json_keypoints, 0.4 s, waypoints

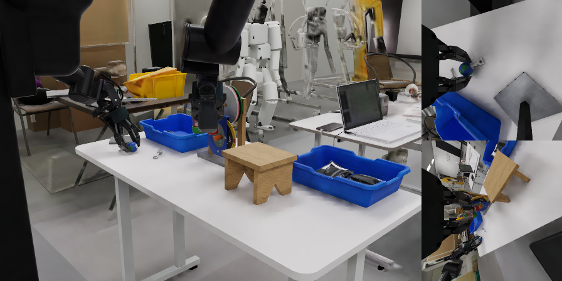R 348 -165 242, 50 58 -64, -75 66 0, 39. L 391 336 22, 24 -38 -89, 97 17 19, 43. Camera -436 -1059 540, 64 71 -30, 75 -67 -1
{"right": {"points": [287.7, -233.9, 319.1, 370.3, -184.1, 241.8, 325.4, -145.1, 241.8]}, "left": {"points": [362.6, 381.8, 129.3, 421.6, 341.3, 27.9, 360.3, 330.8, 16.2]}}

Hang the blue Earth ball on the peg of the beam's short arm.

{"right": {"points": [287.9, -234.0, 319.2, 370.7, -184.3, 241.9, 325.4, -145.0, 241.9]}, "left": {"points": [363.2, 381.9, 129.9, 402.6, 338.1, 24.8, 383.2, 334.8, 20.9]}}
